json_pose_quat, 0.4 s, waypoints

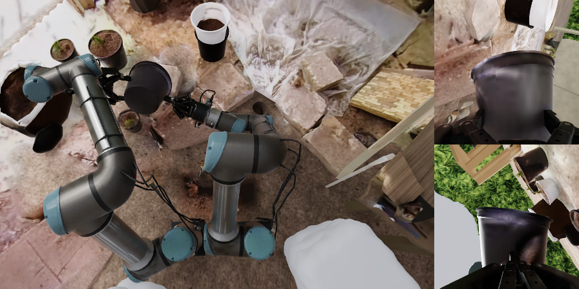R 539 196 268, 35 92 16, -44 32 -84, 0. L 565 334 301, 7 -90 -42, 44 -35 83, 88. Camera 80 -3 1160, 29 1 -96, -1 -100 -1
{"right": {"position": [0.539, 0.196, 0.268], "rotation": [0.759, -0.580, 0.288, 0.072], "gripper": 0.000}, "left": {"position": [0.565, 0.334, 0.301], "rotation": [0.529, 0.817, 0.209, -0.094], "gripper": 0.088}}

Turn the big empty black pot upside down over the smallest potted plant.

{"right": {"position": [0.532, 0.226, 0.257], "rotation": [0.715, -0.592, 0.352, 0.117]}, "left": {"position": [0.556, 0.362, 0.284], "rotation": [0.512, 0.801, 0.288, -0.115]}}
